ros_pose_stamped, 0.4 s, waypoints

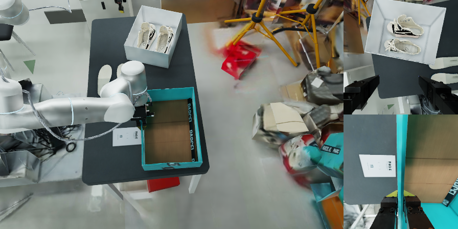R 825 -355 161, 0 -31 -95, 100 1 0, 7. L 732 398 295, 0 5 -100, -14 -99 -5, 84. Camera 937 -920 1392, 3 46 -89, 100 -7 0
right_pose: {position: {x: 0.8247, y: -0.3547, z: 0.1612}, orientation: {x: 0.696, y: 0.702, z: -0.109, w: 0.110}}
right_gripper: {position: 0.0065}
left_pose: {position: {x: 0.7325, y: 0.3978, z: 0.2946}, orientation: {x: -0.997, y: 0.070, z: 0.001, w: 0.025}}
left_gripper: {position: 0.0842}

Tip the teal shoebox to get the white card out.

right_pose: {position: {x: 0.8445, y: -0.3557, z: 0.1428}, orientation: {x: 0.689, y: 0.697, z: -0.140, w: 0.140}}
right_gripper: {position: 0.0000}
left_pose: {position: {x: 0.7327, y: 0.3977, z: 0.2948}, orientation: {x: -0.997, y: 0.070, z: 0.000, w: 0.025}}
left_gripper: {position: 0.0844}
